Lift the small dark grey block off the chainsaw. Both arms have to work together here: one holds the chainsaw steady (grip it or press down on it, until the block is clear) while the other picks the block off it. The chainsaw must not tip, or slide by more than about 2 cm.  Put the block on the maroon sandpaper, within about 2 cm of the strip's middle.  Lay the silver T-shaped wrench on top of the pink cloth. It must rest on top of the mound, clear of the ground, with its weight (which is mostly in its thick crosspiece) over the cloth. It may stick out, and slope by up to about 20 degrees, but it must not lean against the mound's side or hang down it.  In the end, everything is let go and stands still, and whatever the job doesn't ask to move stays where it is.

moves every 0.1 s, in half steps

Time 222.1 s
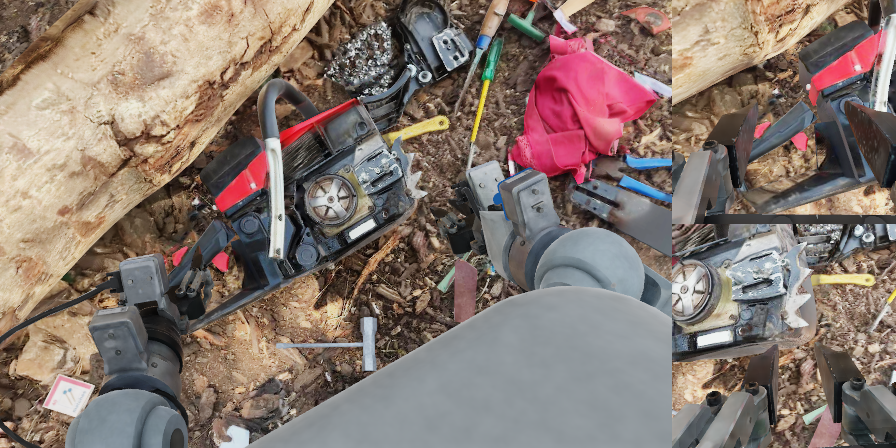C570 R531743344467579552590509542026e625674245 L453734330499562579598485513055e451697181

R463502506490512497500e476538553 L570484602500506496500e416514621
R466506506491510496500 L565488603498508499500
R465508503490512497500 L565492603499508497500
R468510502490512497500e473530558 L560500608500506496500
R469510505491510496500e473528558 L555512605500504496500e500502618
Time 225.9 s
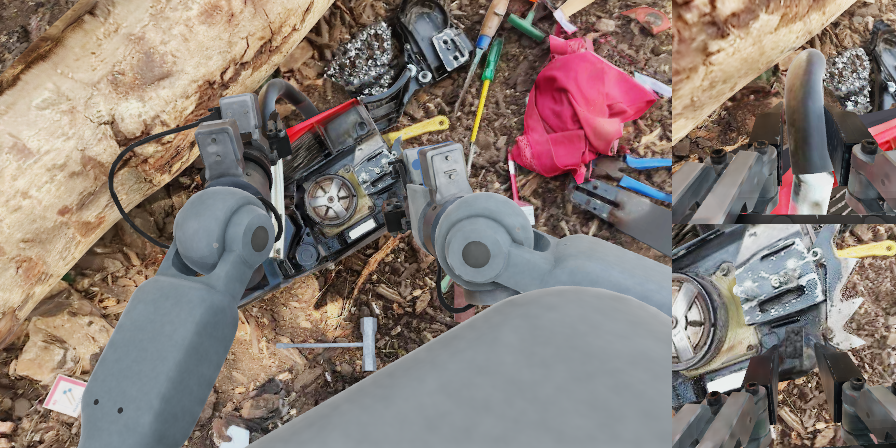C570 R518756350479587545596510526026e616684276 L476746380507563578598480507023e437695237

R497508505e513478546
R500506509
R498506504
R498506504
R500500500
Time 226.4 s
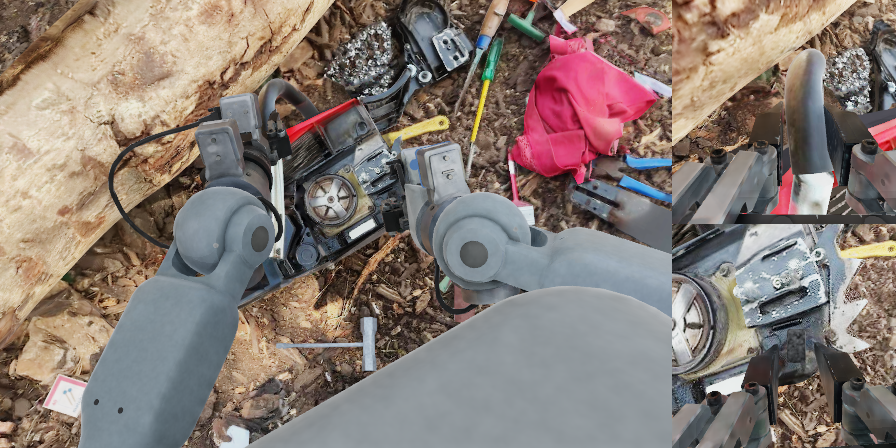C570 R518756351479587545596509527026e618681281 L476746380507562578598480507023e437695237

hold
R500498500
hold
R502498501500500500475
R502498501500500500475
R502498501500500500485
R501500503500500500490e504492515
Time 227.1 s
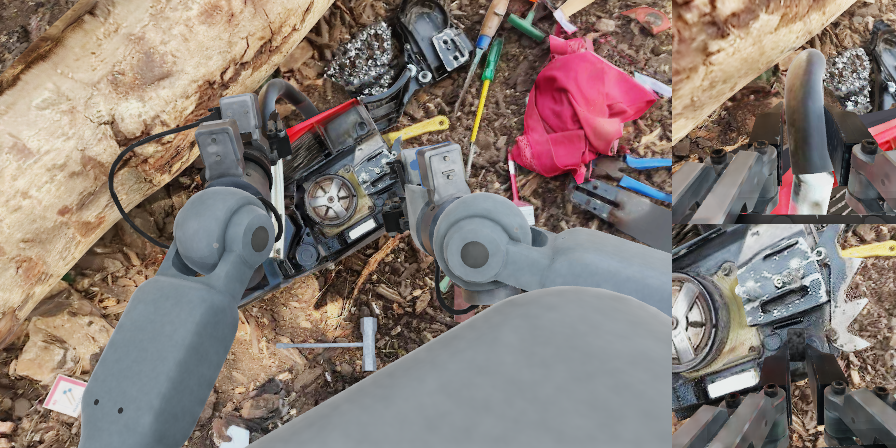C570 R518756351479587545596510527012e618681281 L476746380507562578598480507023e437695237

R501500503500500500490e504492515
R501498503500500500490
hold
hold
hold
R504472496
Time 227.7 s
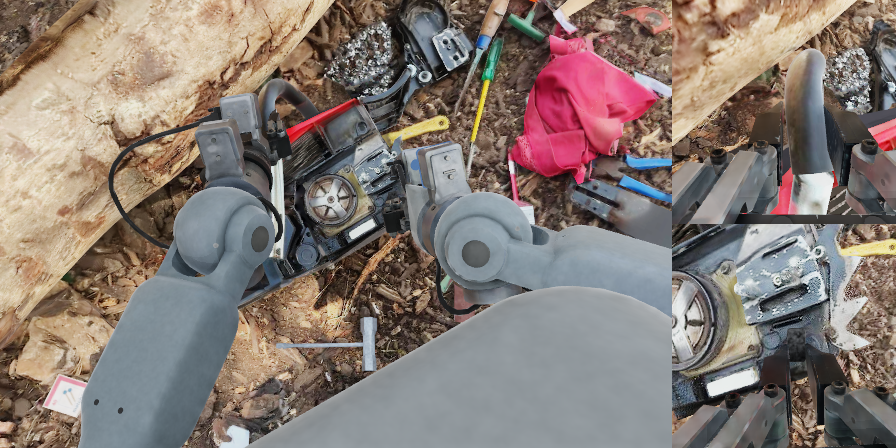C570 R518755350479587545596509527012e620679283 L476746380507562578598480507023e436694237

R511444487
R535446470499500497490 Le474484512
R560464456497500492490e555434510 Le468480515
R583494445495500488490e564416510
R590512440493498488490
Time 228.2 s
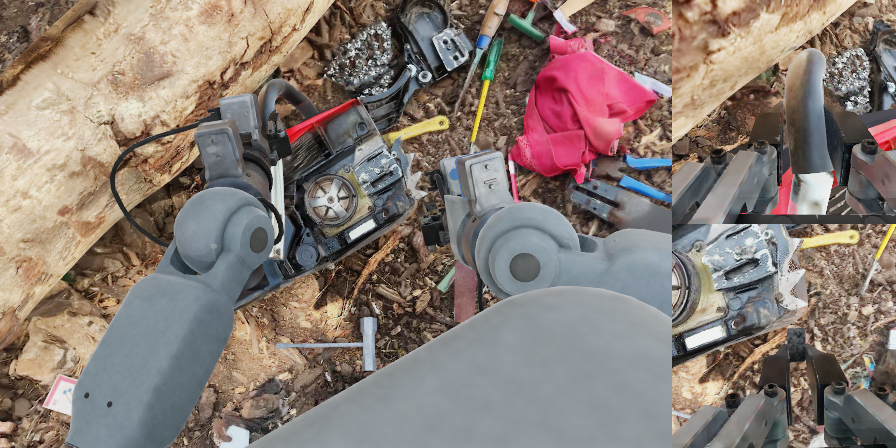C570 R532748341484589543596504526012e630667284 L476746380507563578598479507023e433692239

R586546440490498488490
R577568449492500489490 Le478484514
R554598464495500493490 L502498501500502500533e472480515
R530616475 L501498503500502500533
R517622484 L495476475502502501528
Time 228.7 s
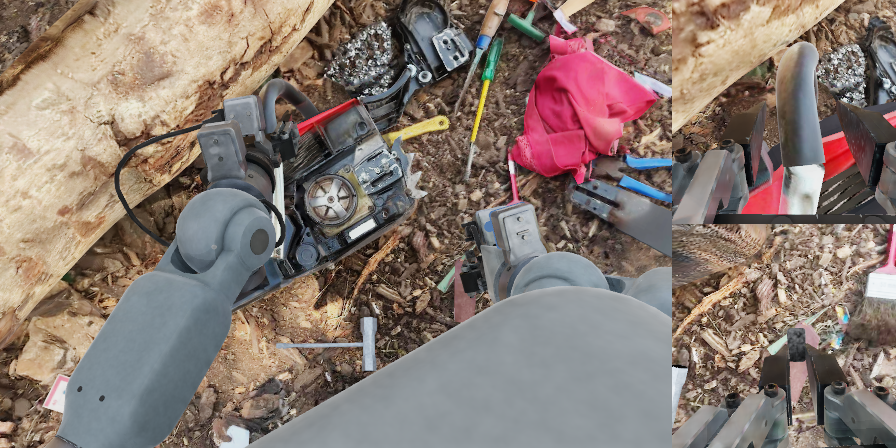C570 R545768332488591539596501527012e634662279 L478745378509563577598479506049e429690239

R512620490 L482454451501500503510
R510596494e472548471 L468444424
R510574494e478536476 L459438415e432476426
R507556495 L441446411e423466417
R507548495 L436450413
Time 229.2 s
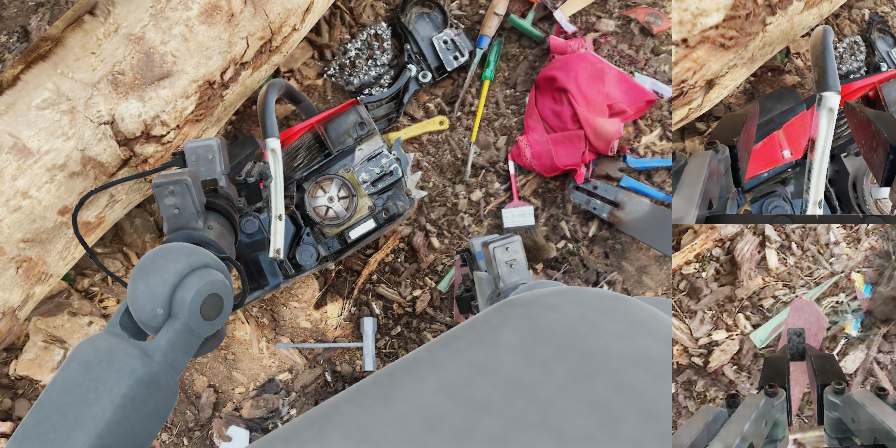C570 R546788331489591539596500527012e628672274 L468734358508563577598480506054e415686223

R504532496 L441460422
R503520499 L444464432
R499508502 L470478465
L486488493
L496494504
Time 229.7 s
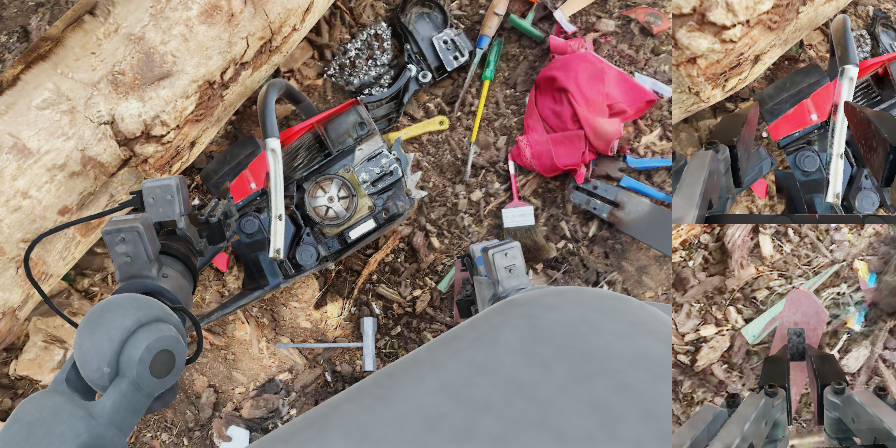C570 R547791330489592539596500527012e627673274 L460729346509563577598480506054e407680210

L493496505
L491496505
L491496505
L494498504
L494498504
L494498504
L494498504
L494498504
L494498504
L494500504
L495500502
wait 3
R500500500500500500518
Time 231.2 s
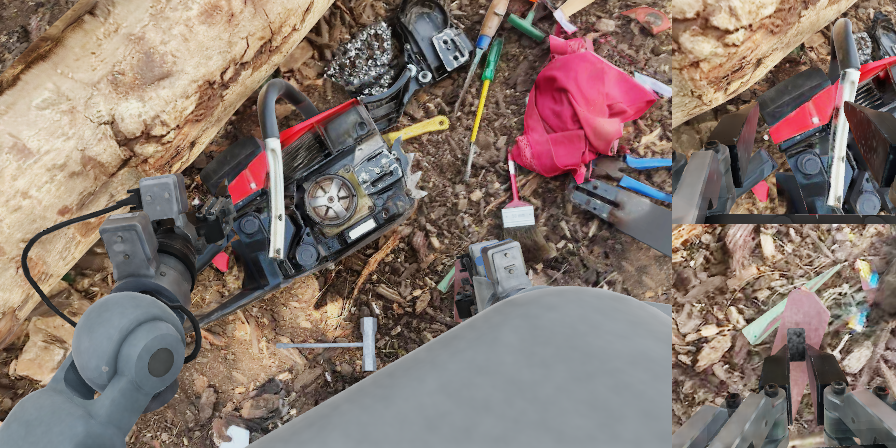C570 R547792330489592539596500527012e627673274 L460729347508563577598480506054e407680210

R500500500500500500518
R500500500500500500514
hold
hold
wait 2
R503476486500504500500
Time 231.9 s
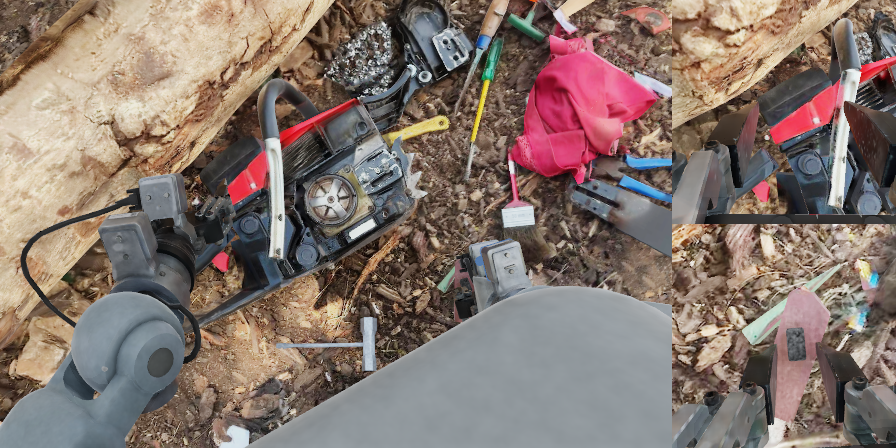C570 R547791330490592539597500526027e627674273 L459729347508563577598480506054e407680210

R505452471498510499500
R476452454496514500516
R444462446497516501516
R418480440496514503512
R411494440495514502500
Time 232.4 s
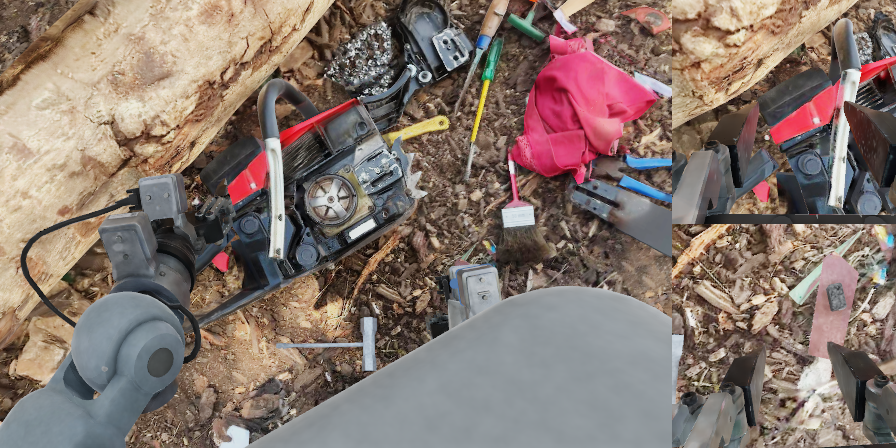C570 R537783318495593537599500514043e622680265 L459729347508563577598480506054e407680210

R410500447495514502500
R410502447496514500500e417564443
R412506448496514500500e411560440
R411512445496514500500
R441530471498510499500
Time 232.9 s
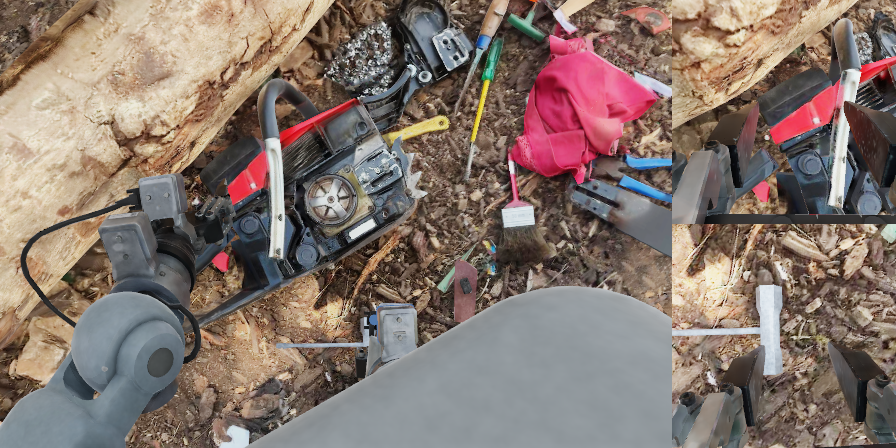C570 R514785305499594535600501501044e602694253 L459729347508563577598480506054e407680210

R462546490497506501500
R491534505
R499512502
hold
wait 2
R498506499
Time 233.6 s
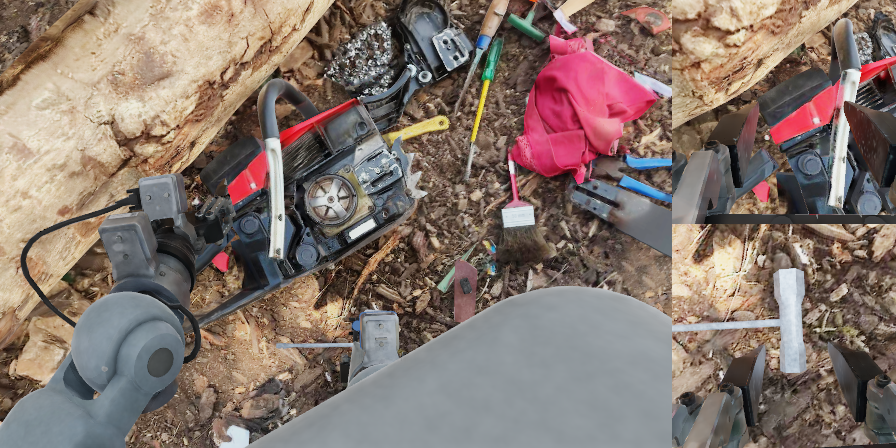C570 R511790305500594534600501499044e596697253 L459729347508563577598480506054e407680210

R496510498
R494514499501502498500
R496508498
R500510500
R504512504
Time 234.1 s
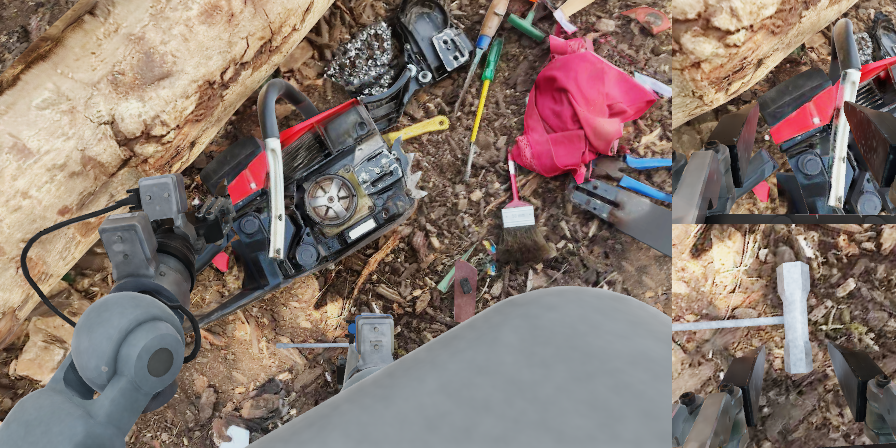C570 R511792305500594534600500498044e594698253 L459729347508563577598480506054e407680210

R502514505
R500510504
R499510506
R499512506
R501512507e501502516
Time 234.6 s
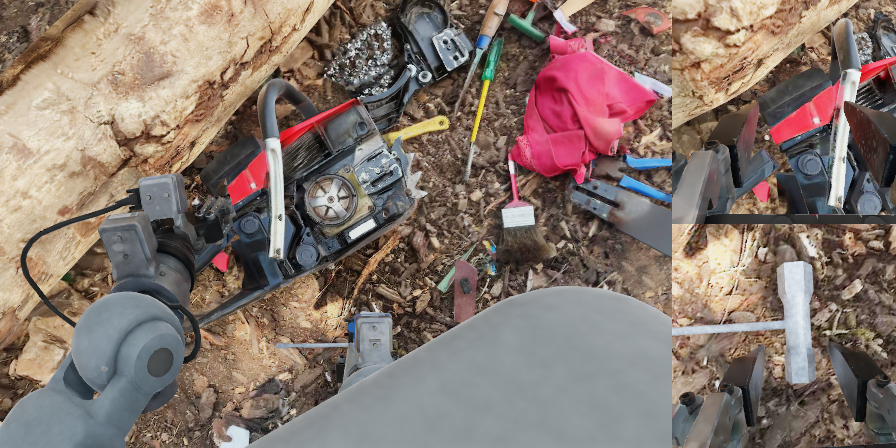C570 R510795306500594534600500498044e594698254 L459729347508563577598480506054e407680210

R503508504500500500460e504500515
R503502504500498500460
R501500498498500499468
R500500500500500500480
R500500500500500500480
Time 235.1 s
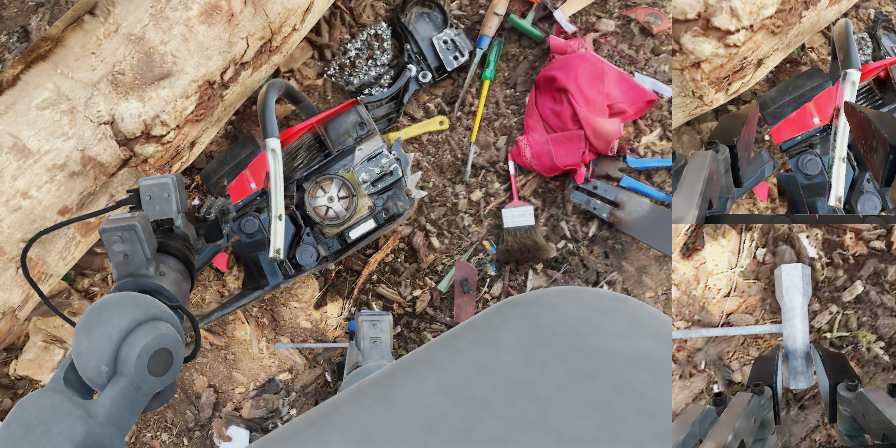C570 R510796306500594534600500498022e594698256 L459729347508563577598480506054e407680210

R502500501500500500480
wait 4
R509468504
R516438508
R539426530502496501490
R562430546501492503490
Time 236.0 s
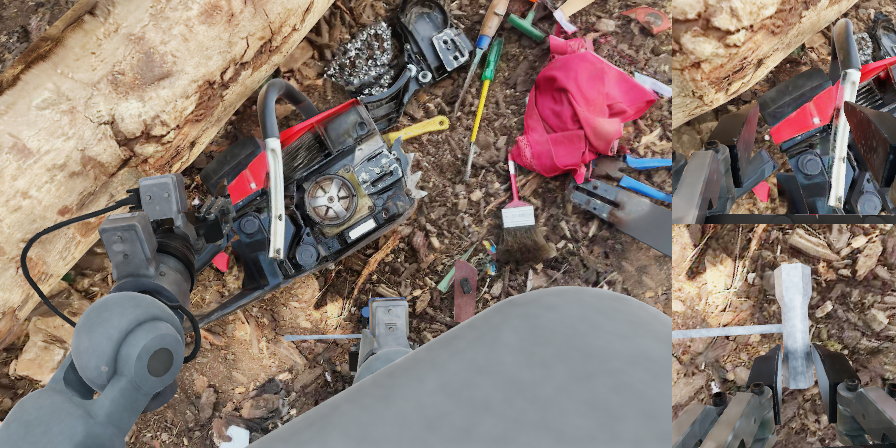C570 R517785309500594533600500501021e602694257 L459728347508563577598480506054e407680210

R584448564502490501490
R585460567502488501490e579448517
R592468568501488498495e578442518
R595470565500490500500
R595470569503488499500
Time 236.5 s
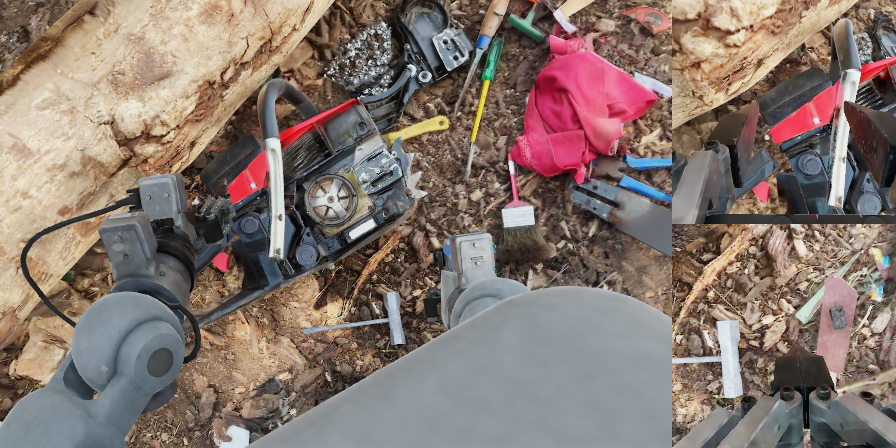C570 R539776326495594533599501512000e621681264 L459728347508563577598480506054e407680210

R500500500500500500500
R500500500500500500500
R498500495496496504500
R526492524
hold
